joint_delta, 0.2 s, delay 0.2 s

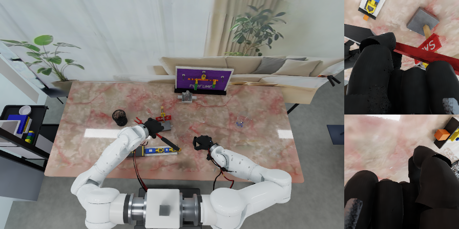R joints -41 -25 -10 -98 5 -3 -24, 380 -156 63, -15 88 -46, -95 1 32, 0, tips 14 -152 178, 16 -145 171, -26 -133 97, -14 -131 88, 7 -125 77. L joints 68 -54 -58 -125 48 1 -58, 391 58 234, -13 -13 -98, 94 -34 -8, 7, tips -31 140 188, -29 142 179, -41 124 94, -31 125 85, -12 122 85. Camera -35 -34 1326, 45 1 -89, 2 -100 0

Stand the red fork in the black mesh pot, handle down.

R446382475552386597356500t500500500 L472609405472459479427493t500500500i500500500
